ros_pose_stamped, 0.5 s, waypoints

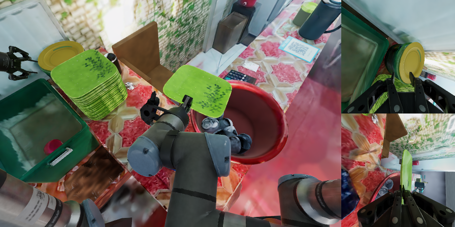R 449 -79 282, 73 -41 -55, 44 -33 83, 4. L 730 612 228, 58 -23 -78, 75 -22 62, 48. Camera 145 0 765, 49 -3 -87, -5 -100 0
right_pose: {position: {x: 0.4490, y: -0.0787, z: 0.2821}, orientation: {x: 0.775, y: 0.416, z: 0.256, w: 0.401}}
right_gripper: {position: 0.0041}
left_pose: {position: {x: 0.7296, y: 0.6122, z: 0.2275}, orientation: {x: 0.761, y: 0.559, z: 0.175, w: 0.280}}
left_gripper: {position: 0.0479}

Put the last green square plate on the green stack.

right_pose: {position: {x: 0.4879, y: 0.0672, z: 0.2934}, orientation: {x: 0.606, y: 0.574, z: 0.381, w: 0.398}}
right_gripper: {position: 0.0000}
left_pose: {position: {x: 0.6821, y: 0.6278, z: 0.2723}, orientation: {x: 0.762, y: 0.558, z: 0.174, w: 0.278}}
left_gripper: {position: 0.0875}
